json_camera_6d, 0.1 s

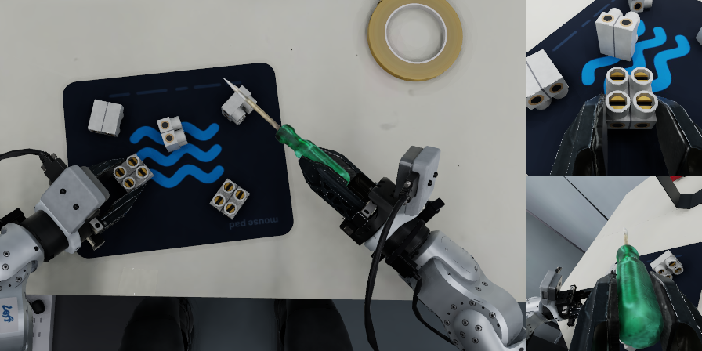R 53 -15 624, -74 -66 13, 49 -39 78, 23. L -156 3 706, 62 -52 59, 66 75 -4, 32. Camera 728, 4 -14 -99
{"right": {"position": [0.053, -0.015, 0.624], "rotation": [0.471, -0.640, -0.607, 0.486, -0.385, 0.784], "gripper": 0.023}, "left": {"position": [-0.156, 0.003, 0.706], "rotation": [0.416, -0.414, -0.809, 0.663, 0.747, -0.041], "gripper": 0.032}}

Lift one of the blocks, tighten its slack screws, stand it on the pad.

{"right": {"position": [0.053, -0.015, 0.624], "rotation": [0.470, -0.641, -0.607, 0.486, -0.386, 0.784], "gripper": 0.000}, "left": {"position": [-0.152, 0.009, 0.716], "rotation": [0.392, -0.438, -0.809, 0.653, 0.752, -0.091], "gripper": 0.000}}
